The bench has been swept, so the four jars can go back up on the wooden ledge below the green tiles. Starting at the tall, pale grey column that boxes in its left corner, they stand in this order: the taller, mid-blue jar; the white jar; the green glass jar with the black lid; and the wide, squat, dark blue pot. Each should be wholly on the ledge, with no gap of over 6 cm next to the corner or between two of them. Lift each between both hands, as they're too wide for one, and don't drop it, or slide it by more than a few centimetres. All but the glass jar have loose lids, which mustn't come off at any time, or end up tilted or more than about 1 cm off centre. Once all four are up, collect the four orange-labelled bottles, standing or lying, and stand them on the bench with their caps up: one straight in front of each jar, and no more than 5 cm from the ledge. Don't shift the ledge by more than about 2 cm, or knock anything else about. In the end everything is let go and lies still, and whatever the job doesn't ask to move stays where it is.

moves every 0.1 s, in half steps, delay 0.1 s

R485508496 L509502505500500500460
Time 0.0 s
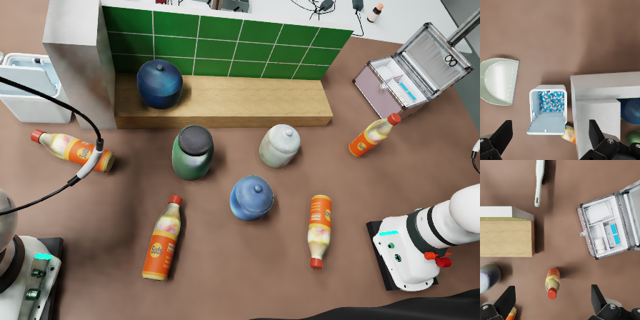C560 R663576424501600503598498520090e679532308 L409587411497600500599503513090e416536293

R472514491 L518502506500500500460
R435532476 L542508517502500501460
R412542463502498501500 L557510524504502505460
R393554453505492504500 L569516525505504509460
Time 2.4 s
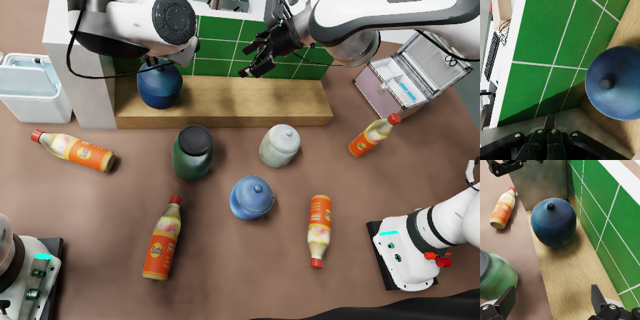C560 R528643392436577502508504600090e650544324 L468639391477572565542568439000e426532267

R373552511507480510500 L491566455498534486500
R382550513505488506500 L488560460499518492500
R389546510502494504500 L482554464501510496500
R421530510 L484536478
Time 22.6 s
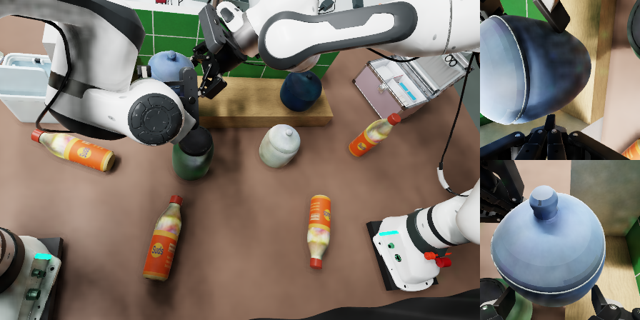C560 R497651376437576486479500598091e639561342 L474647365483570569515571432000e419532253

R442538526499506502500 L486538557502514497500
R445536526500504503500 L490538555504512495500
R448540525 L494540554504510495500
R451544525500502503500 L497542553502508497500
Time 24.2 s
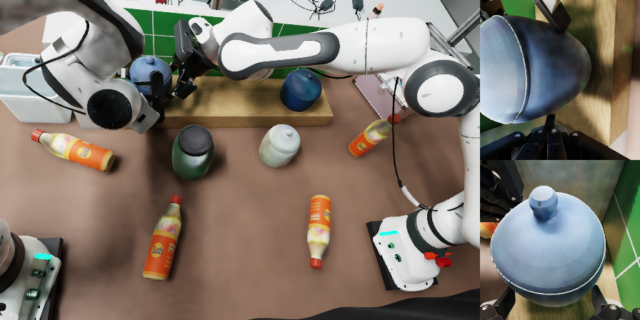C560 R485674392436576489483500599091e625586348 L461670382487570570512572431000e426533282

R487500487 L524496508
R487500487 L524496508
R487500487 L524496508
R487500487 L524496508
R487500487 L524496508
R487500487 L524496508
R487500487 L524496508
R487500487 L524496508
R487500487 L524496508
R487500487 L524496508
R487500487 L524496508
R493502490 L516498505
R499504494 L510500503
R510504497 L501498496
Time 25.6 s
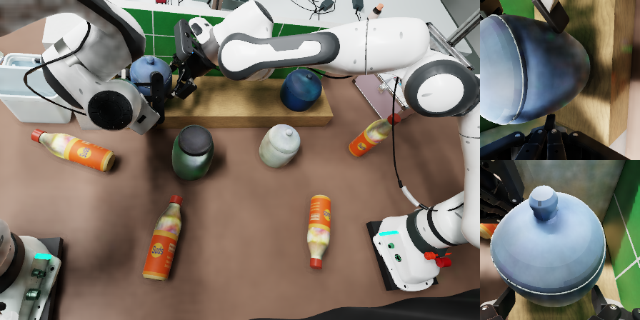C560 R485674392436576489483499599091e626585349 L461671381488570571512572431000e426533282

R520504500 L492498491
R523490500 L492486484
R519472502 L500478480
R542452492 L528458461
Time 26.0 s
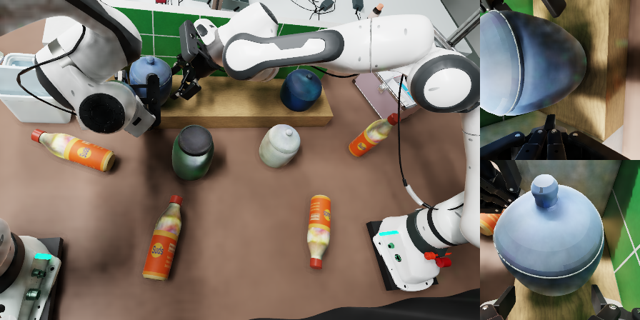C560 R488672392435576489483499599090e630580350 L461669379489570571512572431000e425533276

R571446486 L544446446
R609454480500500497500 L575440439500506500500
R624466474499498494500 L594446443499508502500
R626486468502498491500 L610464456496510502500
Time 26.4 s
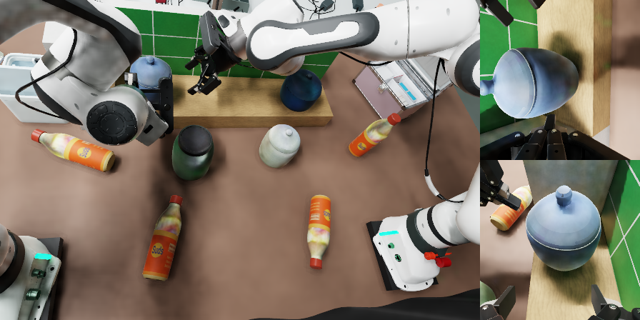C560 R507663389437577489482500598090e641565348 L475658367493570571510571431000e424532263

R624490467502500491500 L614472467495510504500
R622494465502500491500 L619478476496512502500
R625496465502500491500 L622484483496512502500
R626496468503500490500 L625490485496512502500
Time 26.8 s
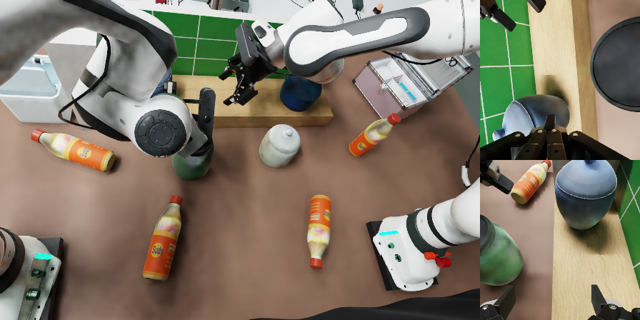C560 R532662383443581489483500598090e656550340 L499653360498572570503570428000e427532264

R626496468503500490500 L625490488496512502500
R622496465502500491500 L627492489496514502500
R624494467502498491500 L625494488496514502500
R624494467500498490500 L624496489496512502500
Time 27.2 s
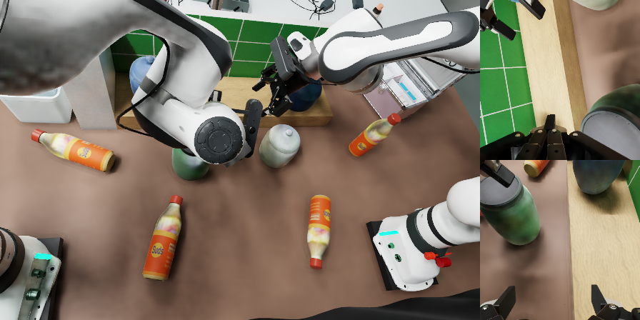C560 R558661377448585491482500598090e664539323 L525651357505574567495567426000e435534275

R622492465501500488500 L626498491496512502500
R620494466502500491500 L627510489496510502500
R621496464502500494500 L626522491498510503500
R607512469 L603546494499506502500
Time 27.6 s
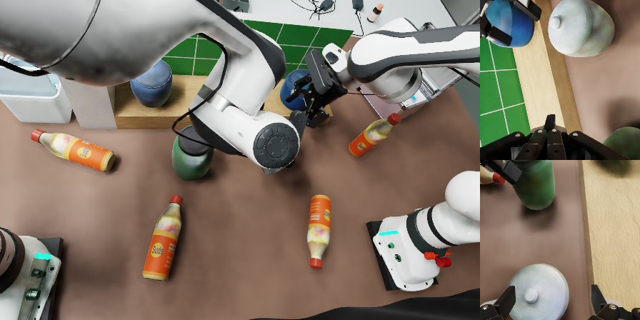C560 R583661370455589492483500598090e663534297 L550653354510576565488565425000e445540288

R594528476500498500500 L581562497
R554538486 L540554500
R521530496 L520536503
R494514501 L505510504
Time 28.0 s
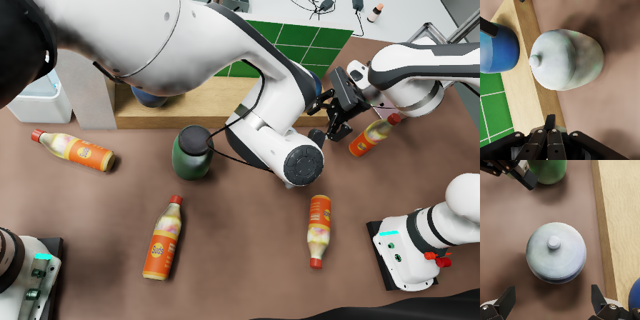C560 R596667367455589492482500598090e662534287 L561664354510576564488565425000e455548298

R497506500 L504502501
hold
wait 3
R498510499 L503514502
R497522498 L503526502
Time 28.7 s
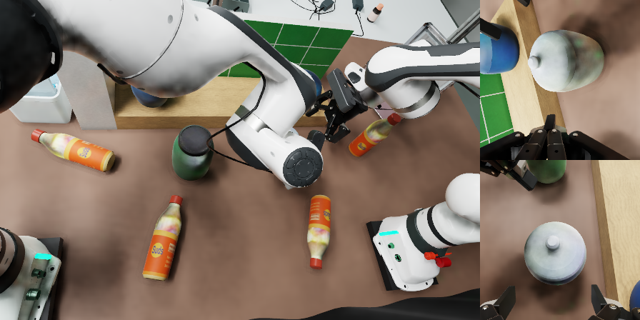C560 R596668367455589492482500598090e663534292 L561664354510576564488565425000e457549299

R496556499 L506556502
R494578501 L509574505
R492592501 L512588507
R489590504 L514588508
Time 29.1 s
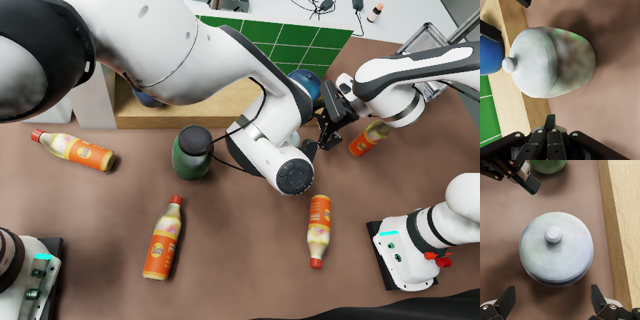C560 R595684366455589492482500598090e667536314 L562681354510576564488565425000e462556304

R489572504 L512566507
R490556503 L509550505
R486526502 L512522507
R481510498 L515510509
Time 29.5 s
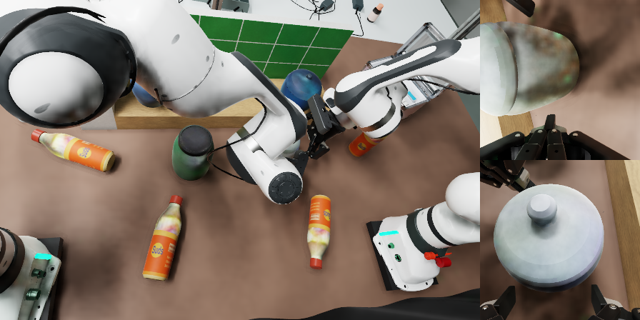C560 R593694366455589492482500598090e670541332 L564690355510576564488565425000e467563307

R482502497 L515500509
R487500497 L512500507
R488502496 L512500507
R488502496 L514500505
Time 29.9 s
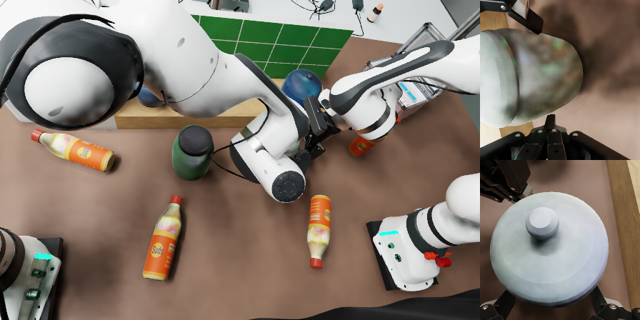C560 R591693365455589492482499598090e669542334 L566691357510576564488565425000e468565308

R483502492 L515500507
R480502490 L520498507
R481498488 L520494507
R481494488 L520488507
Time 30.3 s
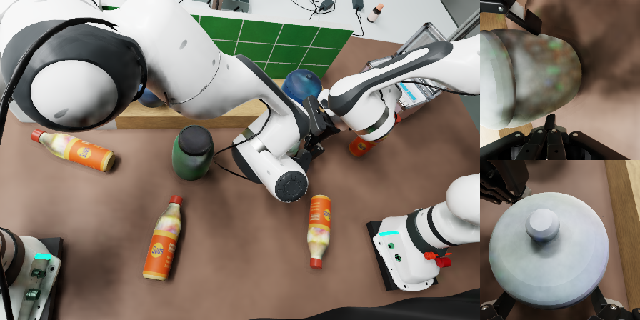C560 R591694366456589493483499598091e668542333 L566691357508576564488565425000e469565308

R480482487 L520476507
R480470487 L520464507
R478458486 L518454506
R477458485 L516452505
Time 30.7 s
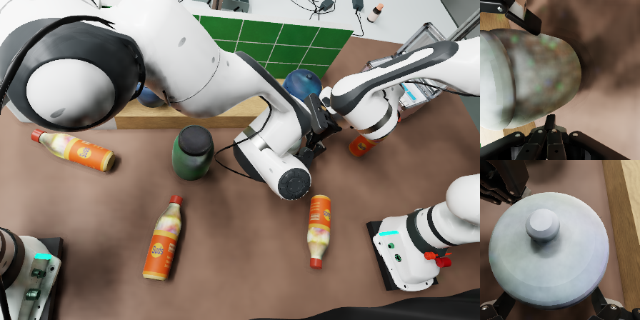C560 R591690366456590494483498599091e668540328 L567687357508576564488565425000e468564307

R478468483 L516462505
R477478485 L516470505
R477488485 L516482505
R477492485 L516486505
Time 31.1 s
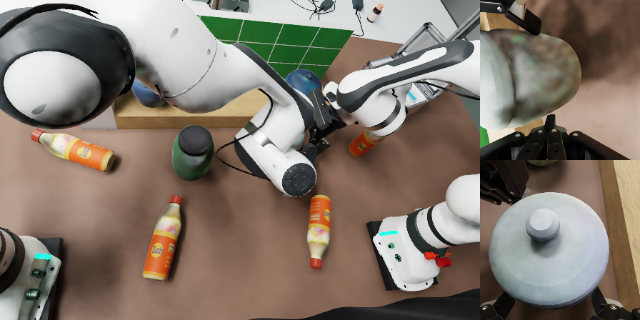C560 R591686366456590494483498599091e667537321 L567683357508576564488565425000e466561306

R478494486 L516486505
R478494486 L516486505
R478494486 L515486507
R478494486 L515486507
R478494486 L515486507
R478494486 L515486507
R478494486 L515486507
R478494486 L515486507
R478494486 L515486507
R478494486 L515486507
R478494486 L515486507
R477488487 L515480507
R477482487 L515476507
R471466488 L511460509
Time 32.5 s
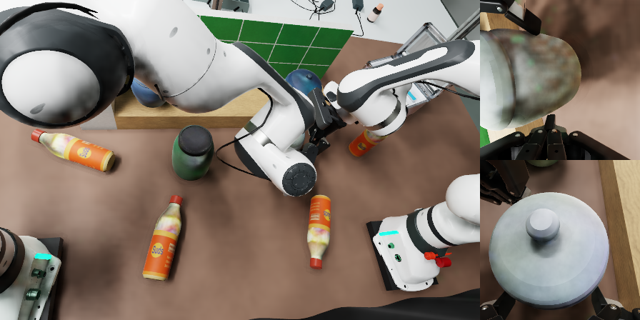C560 R591684366456589494483499599091e667536317 L566682357508576564488565425000e465560306

R466456489 L505450509
R449446494 L489440514
R437444500 L475436519
R424448504 L463440525
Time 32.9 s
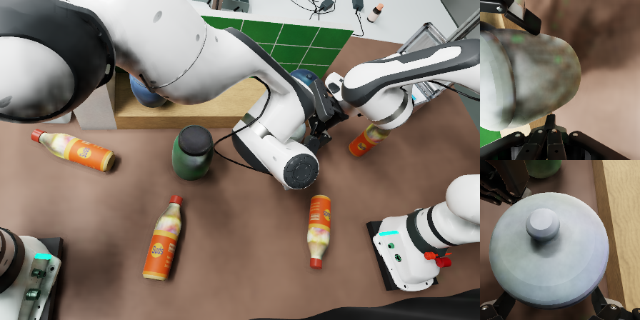C560 R586676368456590494483498599091e666535312 L562674359508576564488565425000e460555303

R418452508 L458444528
R414460507 L454452527
R411464507 L451456528
R408468508 L450460529
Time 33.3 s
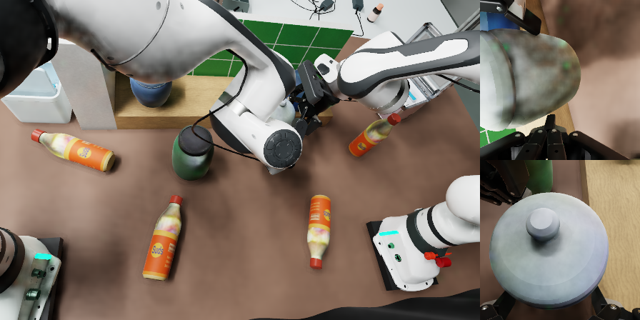C560 R571667374456589493483499599091e665536316 L547665365508576564488565425000e449545298

R409470511 L448462531
R409472511 L448464531
R409474511 L448464531
R407476512 L447466533
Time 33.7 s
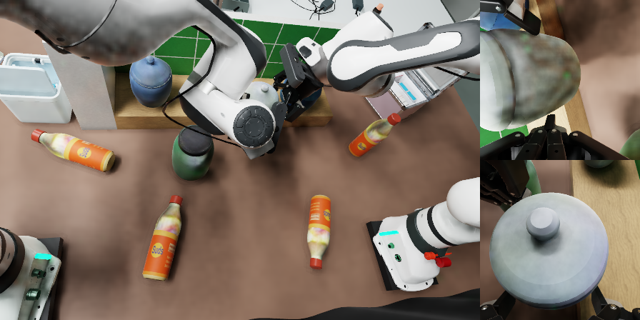C560 R559663379455589493483499599091e664539325 L535661370508576564488565425000e442540293

R406480514 L446468534
R408486515 L448476538
R409492516 L451480538
R411502520 L453490542
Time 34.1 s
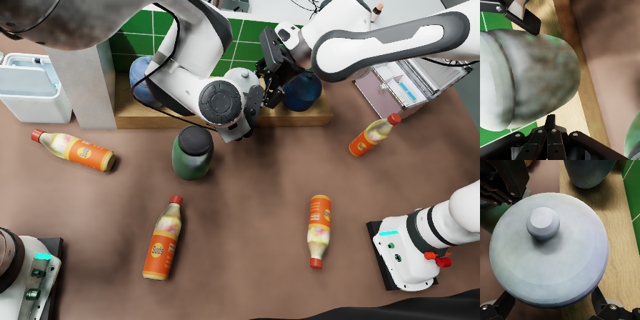C560 R544660385456589493483499599091e659545334 L520658376508577564488564424000e436537289

R412510523 L451498543
R419524523 L459512547
R426532524 L466520547
R441538521 L481526541
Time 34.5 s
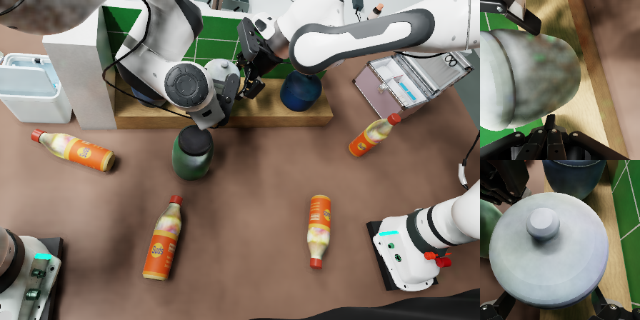C560 R532665393456589493483499598091e652554343 L507663384508577564488564424000e433537291

R449536517 L491526538
R463528509 L502518530
R469520501 L509512525
R475512496 L514504518
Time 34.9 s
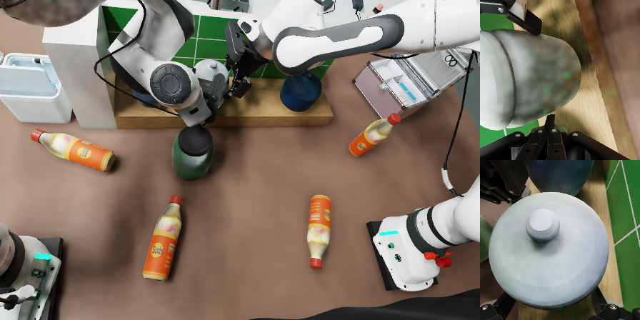C560 R527672398456589492482500598091e646561349 L502670389508577564488564424000e433540298

R478508493 L516500515
R476508492 L517500513
R476508492 L517500513
R480510490 L516502512
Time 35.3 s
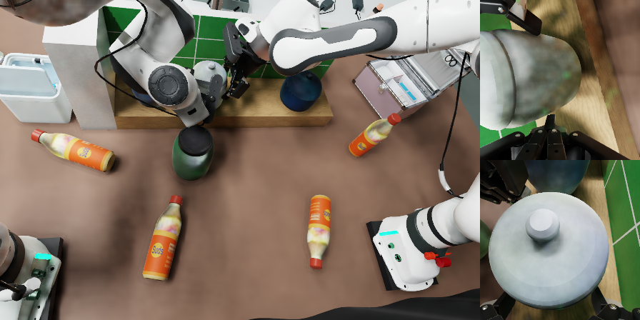C560 R526675399456590492482500598091e645564350 L502673390508577564488564424000e434541300

R483508489 L514500508
R489506491 L510496503
R495504494 L504496501
R505504496 L495496496
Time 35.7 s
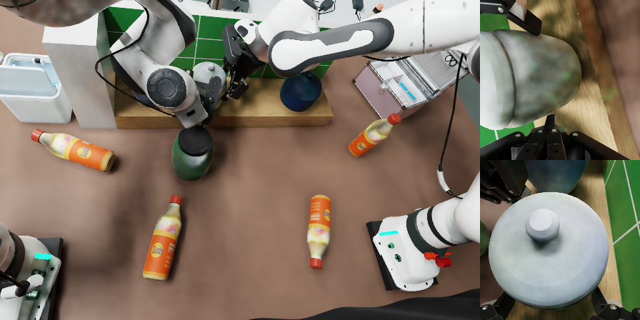C560 R526676399456589492482500598091e645564350 L502673390509576564488565425000e434541301

R514502501 L486494489
R513502500 L486494492
R504498501 L492496494
R495500496
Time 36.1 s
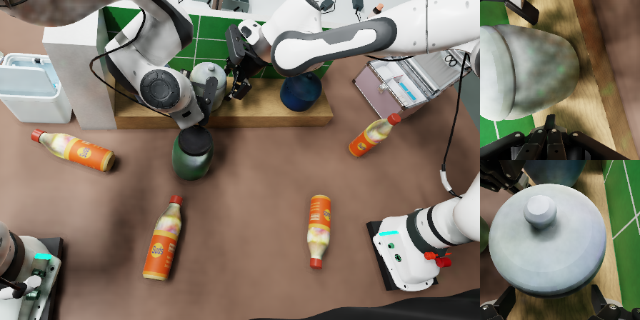C560 R528676399455589492482500598090e647564351 L500672389510576565488565425000e433540300

hold
hold
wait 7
R510488500 L498486493
R520474500 L497472488
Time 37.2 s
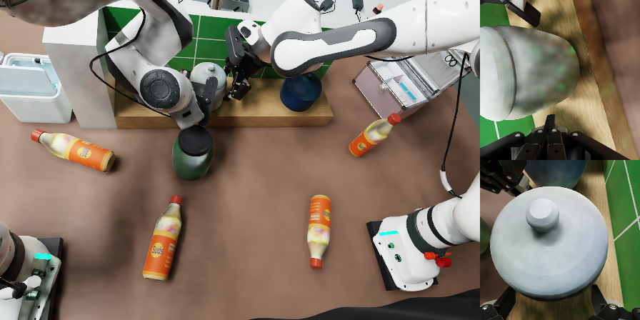C560 R529675400455589492482500598090e649561349 L500671388510576564488565425000e432539295

R539438482 L491444455
R552414465 L486428429502496501500
R537410425498492499500 L482426395506482499500
R518422398498486499500 L485434382507470498500
